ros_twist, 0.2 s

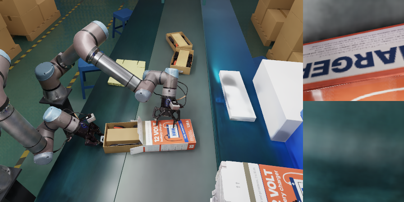R 430 -8 19, 65 13 -75, -19 98 0, 50. L 772 90 71, -3 -64 -77, 100 -4 0, 87. Camera 789 -594 961, -10 70 -71, 99 14 0

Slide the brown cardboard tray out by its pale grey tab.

right_twist: {linear: {x: -0.059, y: -0.011, z: 0.000}, angular: {x: 0.00, y: 0.00, z: 0.00}}
right_gripper: {position: 0.009}
left_twist: {linear: {x: 0.000, y: 0.000, z: 0.000}, angular: {x: 0.00, y: 0.00, z: 0.00}}
left_gripper: {position: 0.088}
